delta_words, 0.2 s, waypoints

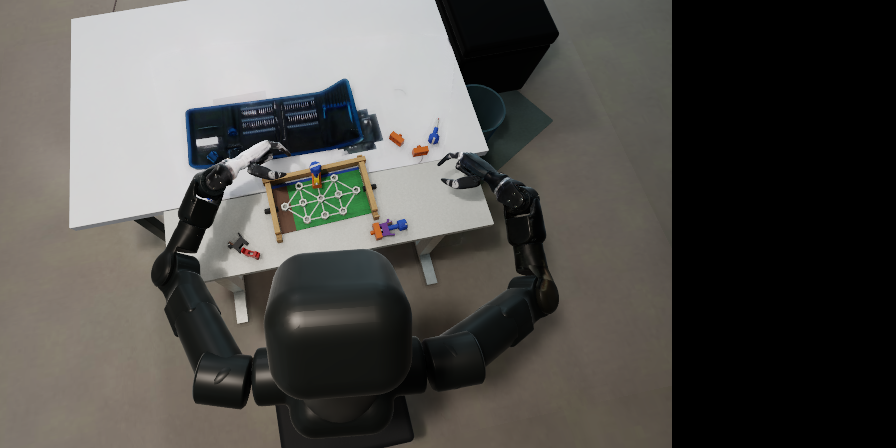R 281 995 474, -85 52 0, -17 -27 95, 35, tips -33 85 168, -36 142 179, -33 94 115, -52 95 113, -70 99 108. L -146 981 492, 85 51 -12, 17 -4 99, 50, tips 3 83 165, 5 153 179, 14 99 112, 32 102 111, 50 107 111. Camera 1151, -1 95 31, 100 1 0

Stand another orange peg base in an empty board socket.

R left 18 down 2 away 25 tipaway 6 ccw 2 tipright 12 open 13t500499500i500503500 L left 69 up 5 near 28 ccw 4 open 7t500501500i500500500
